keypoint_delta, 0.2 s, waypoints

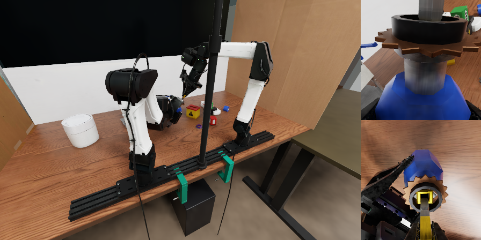R 22 279 730, -43 90 -4, 85 42 32, 8. L -24 372 730, 38 21 90, 81 39 -44, 54. Camera 528, 0 51 86, 100 0 0

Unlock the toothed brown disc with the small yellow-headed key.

R500502499506503502493497497 L500500500490495506511505495
